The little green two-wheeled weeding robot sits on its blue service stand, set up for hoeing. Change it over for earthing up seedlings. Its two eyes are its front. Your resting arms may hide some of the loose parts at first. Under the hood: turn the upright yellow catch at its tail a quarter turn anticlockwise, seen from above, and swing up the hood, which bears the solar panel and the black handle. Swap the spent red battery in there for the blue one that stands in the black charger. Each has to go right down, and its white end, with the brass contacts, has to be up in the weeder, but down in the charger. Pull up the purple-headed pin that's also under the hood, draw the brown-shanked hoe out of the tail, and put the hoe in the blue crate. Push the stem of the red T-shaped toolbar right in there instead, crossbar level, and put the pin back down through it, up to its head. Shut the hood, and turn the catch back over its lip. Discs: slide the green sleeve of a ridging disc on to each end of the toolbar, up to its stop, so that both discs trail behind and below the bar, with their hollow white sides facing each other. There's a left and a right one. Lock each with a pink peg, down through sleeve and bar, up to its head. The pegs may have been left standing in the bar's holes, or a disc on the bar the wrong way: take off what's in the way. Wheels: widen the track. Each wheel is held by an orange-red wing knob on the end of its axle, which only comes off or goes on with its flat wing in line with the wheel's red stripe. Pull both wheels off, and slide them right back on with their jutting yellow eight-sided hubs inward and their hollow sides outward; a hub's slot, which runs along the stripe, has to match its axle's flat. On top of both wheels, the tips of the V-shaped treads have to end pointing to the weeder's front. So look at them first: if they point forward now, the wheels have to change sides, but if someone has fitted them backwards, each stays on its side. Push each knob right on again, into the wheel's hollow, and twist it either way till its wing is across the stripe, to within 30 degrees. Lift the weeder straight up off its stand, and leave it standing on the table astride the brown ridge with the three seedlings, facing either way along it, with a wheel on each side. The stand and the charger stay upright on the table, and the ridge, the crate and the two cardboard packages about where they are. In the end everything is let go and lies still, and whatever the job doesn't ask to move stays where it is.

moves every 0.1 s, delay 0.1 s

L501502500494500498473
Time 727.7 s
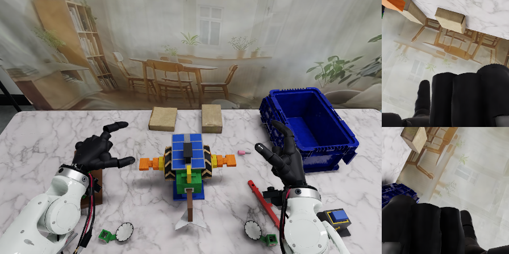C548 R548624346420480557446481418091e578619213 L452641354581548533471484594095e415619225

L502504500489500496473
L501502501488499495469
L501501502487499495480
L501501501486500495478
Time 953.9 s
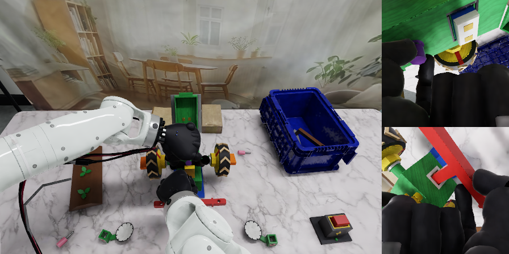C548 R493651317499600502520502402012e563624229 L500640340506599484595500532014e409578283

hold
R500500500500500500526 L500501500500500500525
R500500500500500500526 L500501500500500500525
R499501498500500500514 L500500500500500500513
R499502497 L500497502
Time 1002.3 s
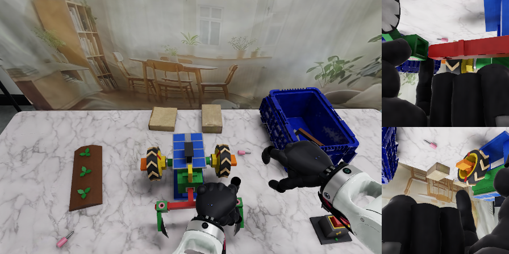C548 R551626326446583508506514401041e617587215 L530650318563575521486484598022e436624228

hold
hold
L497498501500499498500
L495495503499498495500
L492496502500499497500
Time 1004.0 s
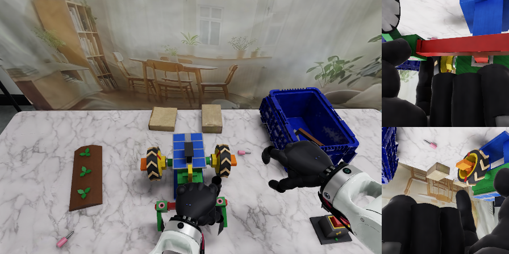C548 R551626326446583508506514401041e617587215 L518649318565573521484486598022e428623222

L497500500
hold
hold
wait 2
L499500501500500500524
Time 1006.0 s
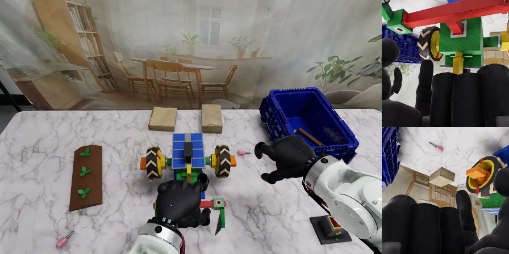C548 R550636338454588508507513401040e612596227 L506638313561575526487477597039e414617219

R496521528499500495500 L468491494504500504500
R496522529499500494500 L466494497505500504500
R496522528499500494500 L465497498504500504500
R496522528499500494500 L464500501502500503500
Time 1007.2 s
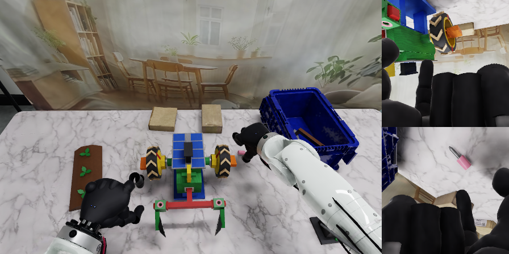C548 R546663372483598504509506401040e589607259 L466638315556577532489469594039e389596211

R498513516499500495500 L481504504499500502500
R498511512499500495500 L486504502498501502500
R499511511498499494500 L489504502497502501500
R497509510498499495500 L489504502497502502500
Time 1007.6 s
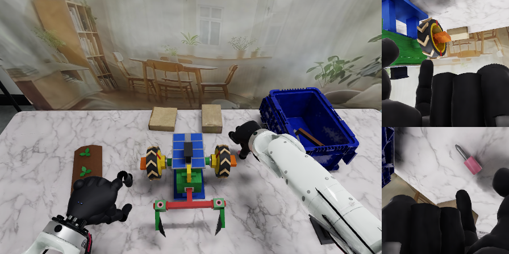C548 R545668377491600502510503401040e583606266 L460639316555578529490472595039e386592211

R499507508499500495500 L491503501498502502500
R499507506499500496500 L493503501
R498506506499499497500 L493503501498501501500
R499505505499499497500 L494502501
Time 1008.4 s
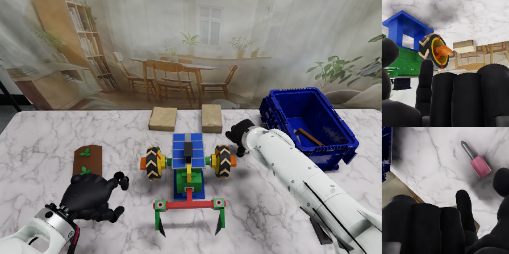C548 R545671381498600500511501401040e578605271 L456642317555583513502484599039e382586215

hold
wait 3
R501508500500501500490
R502516500500503500490
R503517499
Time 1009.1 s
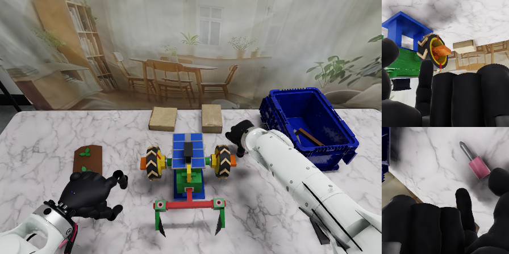C548 R545674381498600500509500400029e577605272 L456642317555583512502484599039e381585216

R503515499
R504510500
R503507501
R502504500500500500489
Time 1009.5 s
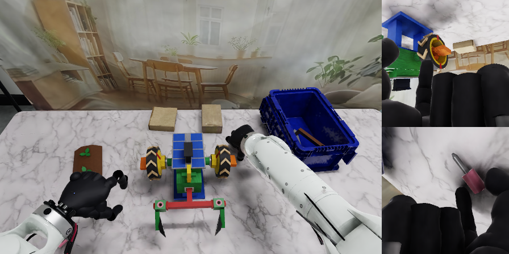C548 R545678381498600501509501400029e574605272 L456642317554583512502484599039e381585216

R502504499500500500489
R502503498
R501501499
R501502499
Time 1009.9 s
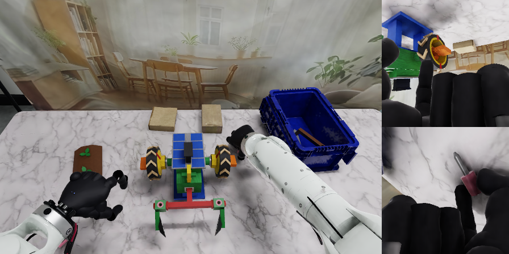C548 R546679381498600501509501400017e574605273 L456642317554583512502484599039e381585216

R501502499
R501501499500500500491
R501501499499500500491
hold
hold
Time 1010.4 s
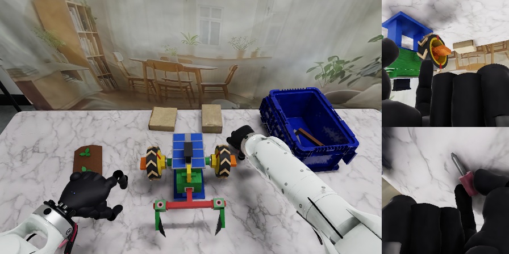C548 R546679381498600500509500400013e575605272 L456642317554583512502484599039e381585216

hold
R501492500
R501483500
R499476501
R497475501
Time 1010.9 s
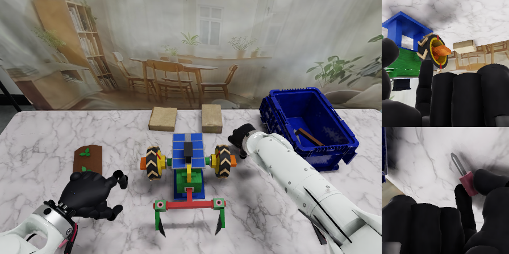C548 R547674381498600499509499400013e577605272 L456642317554583512502484599039e381585216

R497485501
R498494501
hold
R499499501
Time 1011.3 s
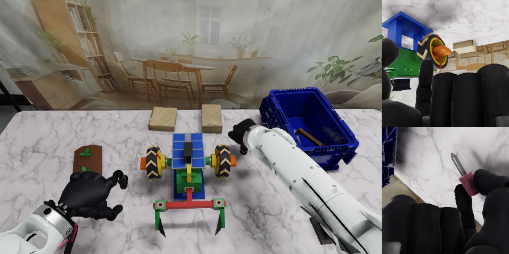C548 R546671381498600500509500400013e580605270 L456642317554583512502484599039e382586216

R499498501
R499499501
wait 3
R496487492501499505500 L511501499500499499491
R493475483501498510500 L521502498501499498491
R495471478501498511500 L527500497502499496500
R496482485500498507500 L518499499501500497500
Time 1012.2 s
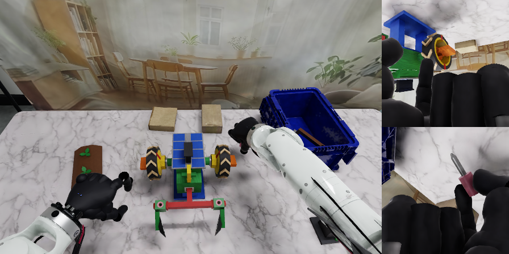C548 R544662376487599500511502401013e584606266 L462643316555582514501482598034e384590215

R496483486500498507500 L522501498501500496500
R494477481500498510500 L531502498503499495500
R495472478501498511500 L538504496503499493500
R496482485501498506500 L525501498501500495500
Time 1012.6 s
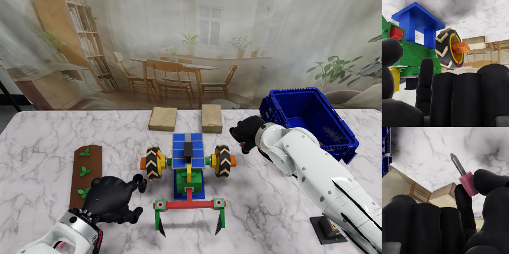C548 R542653369473596500513504401013e591606259 L473644315560578517500479598034e390598214

R496483485500499507500 L524502498502500495500
R494478481499499510500 L531503499504499495500
R495474479500498511500 L538505496503499493500
R493475477500499512500 L523501498501500495500
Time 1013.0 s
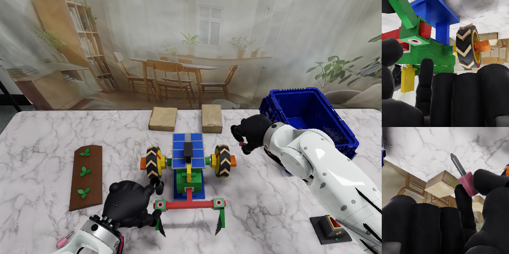C548 R539644362461592499515505401013e596606252 L484645315565573520497475597034e396605214

R491475476499500513500 L508500500
R493480480499500511500
R492481480498501511500
R490480477497502514500
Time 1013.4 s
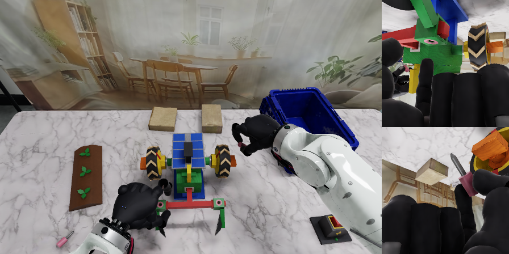C548 R536635354445583497514506401013e599607245 L486645315566572520497475597034e399607214

R492486483498502510500
R492488482497503510500
R487485477496504514500
R484487471496503516500
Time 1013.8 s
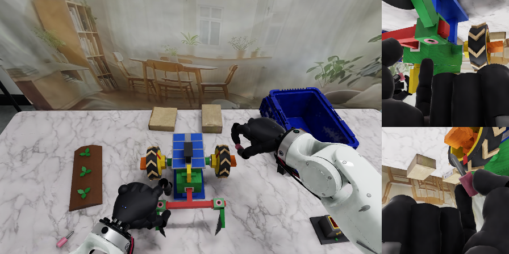C548 R531628346430572496509503400013e600608237 L486645315566572520497475597033e399608214

R483490468496503517500
R490496480497502510500
R490501479499501509500
R487502473499501513500
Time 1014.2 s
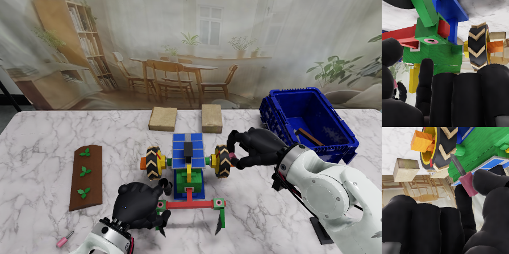C548 R526625337418558497505502400013e599610227 L486645315566572520497475597033e399608214

R487506472498500511500
R490508475499500509500
R490507476500500509500
R491510476500500508500
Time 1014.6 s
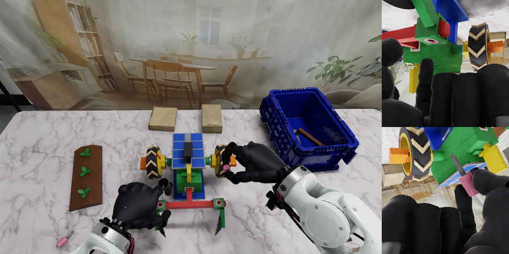C548 R522627326411545496505502400013e597610218 L486645315566572520497475597033e399608214

R493508481500500507500
R494507485500499505500
R496505491499500503500
R497507494499500502500
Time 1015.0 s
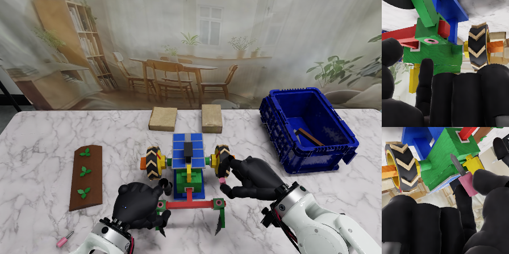C548 R520629320407538496505503400013e596610212 L486645315566572520497475597033e399608214

R497508494
R498509494500500501500
R498509495500500502500
R498509495
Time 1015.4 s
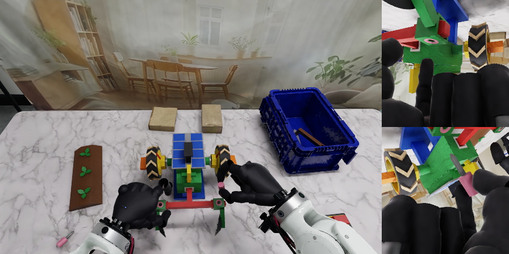C548 R519631319407535496505504400013e595610210 L486645315566572520497475597033e399608214

R498509495499500501500
R498506496
R498504497
R498502498
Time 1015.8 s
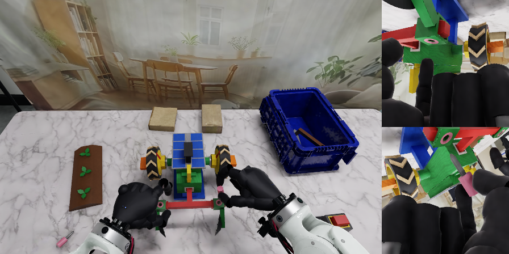C548 R519633318406535496505503400013e594610210 L486645315566572520497475597033e399608214

R499502498
R499502498
R499502499
hold
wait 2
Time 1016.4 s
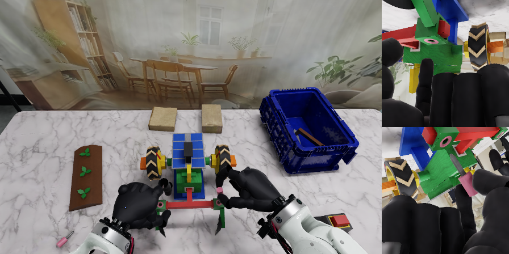C548 R518634317406535496505503400013e594610209 L486645315566572520497475597033e400608215

hold
L503506501501500502500
L506510502501500504500
L506511503500499504500
L505507503
L504506502
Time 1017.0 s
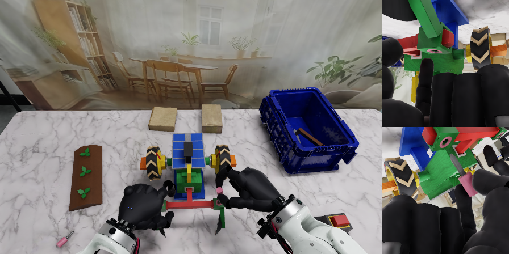C548 R518634317406535496505503400013e594610209 L488649315563575521498475597033e402610216

L503506502
L503506502
L503506502
L503506502
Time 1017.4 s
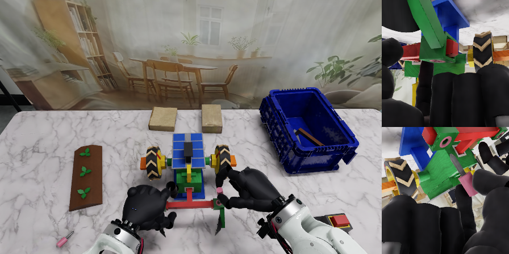C548 R518634317406535496505503400013e594610209 L489652316563575521498475597033e403611216

L502503502501500501482
L501500501501500501482
L500499501500500500495
hold
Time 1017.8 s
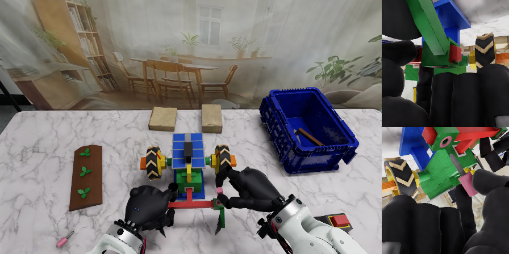C548 R518634317406535496505503400013e594610209 L490653316562575521498475597014e404612217

hold
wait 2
L499499500500500500493
L499499500500500500493
hold
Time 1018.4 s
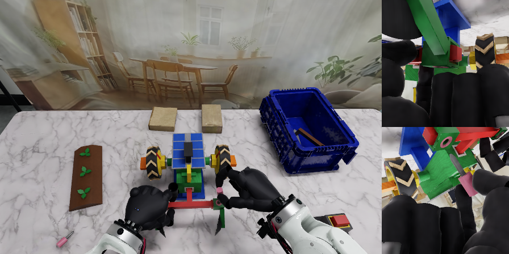C548 R518634317406535496505503400013e594610209 L490653316562575521498475597014e404612217

hold
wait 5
R502502498503498507500
R503504496506497513500
R504512499502499508500
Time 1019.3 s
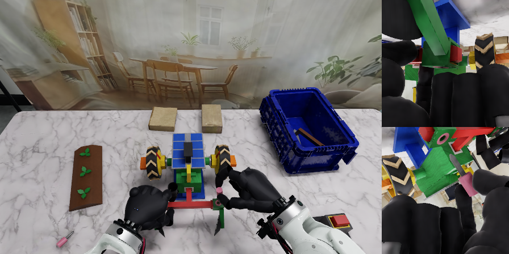C548 R519634316403526495507509401013e593611210 L490652316562575521498475597013e404612217

R502514501
R501511501
R500511501
R500511501
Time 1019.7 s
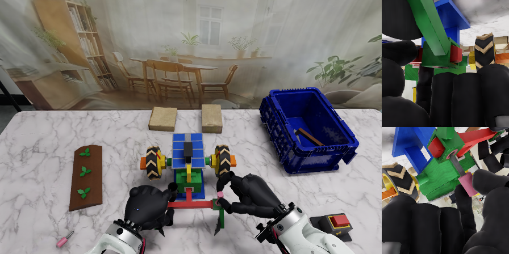C548 R519638317403523495507509401013e591612210 L490652316562575521498475597013e404612217

R500512500
R501510500
R501509500
R501510500
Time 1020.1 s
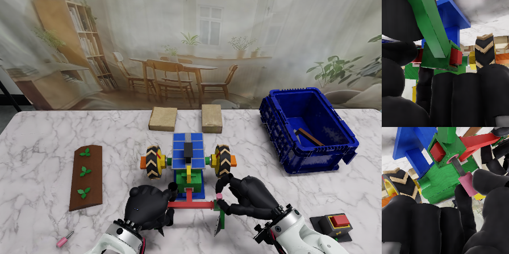C548 R519641317403523495507509401013e590613211 L490652316563575521498475597013e404612217

R501511501
R502512501
R502506501
R501502500
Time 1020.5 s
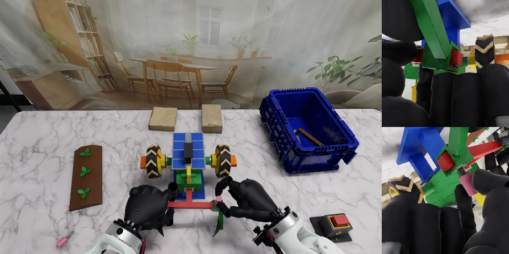C548 R519644317403524495508508401012e590614212 L490652316563575521498475597013e404612217

hold
hold
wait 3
R501501500500500500527 L500501500500500500524
R501501500500500500527 L500501500500500500524
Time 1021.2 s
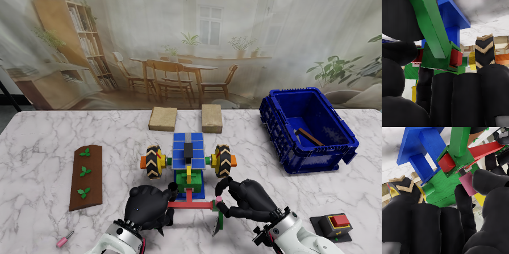C548 R519645317403524495507508401018e590614212 L490652316562575521498475597018e404612217

R500500500500500500513 L501500500500500500511
L501498500
L501498500
hold
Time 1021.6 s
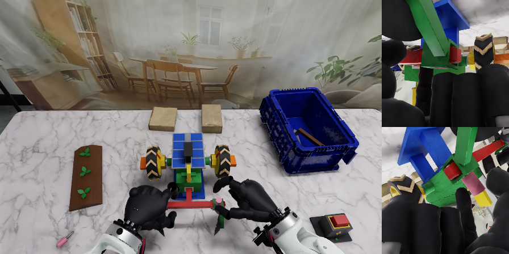C548 R519645317403524495507508401031e590613212 L490653317562575521498475597029e404612217

hold
R508496500
R515492500
R520490501
R520490501
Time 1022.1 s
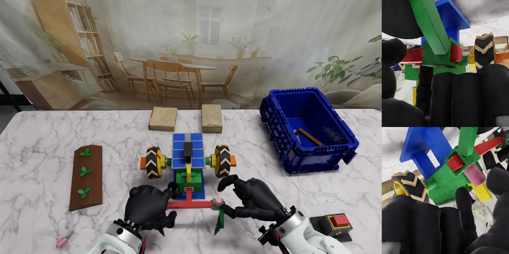C548 R524642317403523495507508401031e592612211 L490652317562575521498475597029e404611217

R512494500 L496491497
R504498500 L491482495
L482482494501497499500
L475487494501495498500
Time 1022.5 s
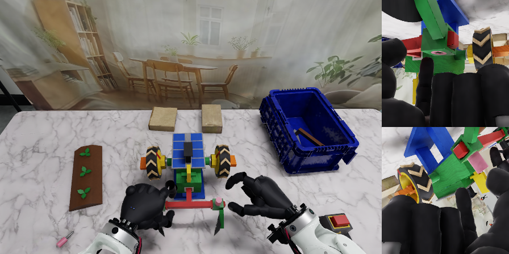C548 R527641317403524495507508401031e594611211 L486647315563575522496474597029e401609214

L469496492501492496500
L464501492501490496500
L477505494499494498500
L477507495499493498500
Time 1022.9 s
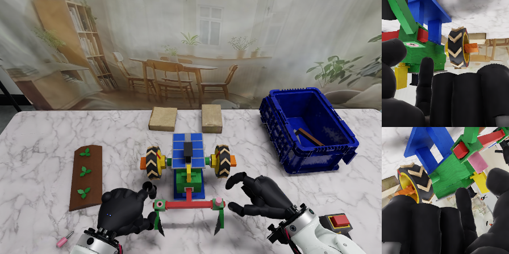C548 R527641317403524495507508401031e594611211 L475646312564571529485474595029e397604208

L470508494499490497500
L471512493498491498500
L471513493498491498500
L467513493498490497500
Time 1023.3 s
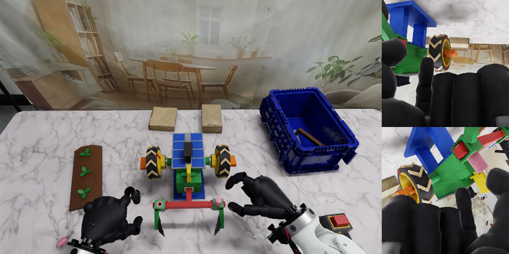C548 R527641317403524495507508401031e594611211 L465649310563569536472476593029e397601203

L464515491498489497500
L477510494499493499500
L477510494498492498500
L470510494498490497500
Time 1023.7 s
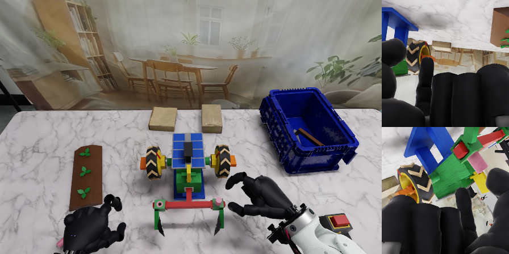C548 R527641317403524495507508401031e594610211 L454653308561567543460479589029e397599198

L464514492498488497500
L477510494499492498500
L477510494498493498500
L470511493498491497500
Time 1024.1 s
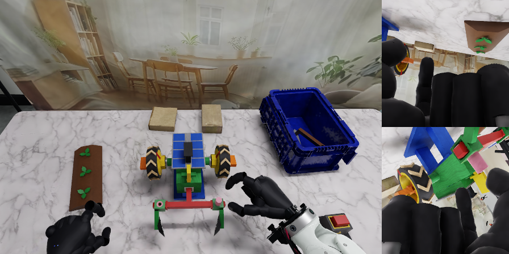C548 R527641317403524495507508401031e594610211 L444657306558565549448484584029e399598193

L463514492498488497500
L476510494499492498500
L477509494499493499500
L470511493498490497500
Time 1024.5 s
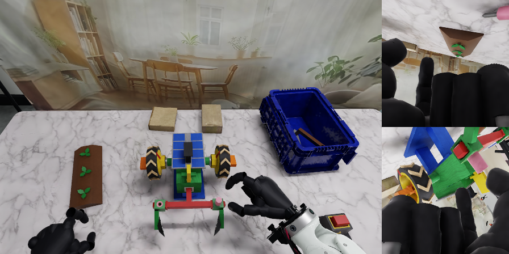C548 R527641317403524495507508401031e594610211 L433660303554564555438487577029e401597190

L464514491497488497500
L478508494499493499500
L479508495499493499500e510502492
L475510494498491497500e511503492
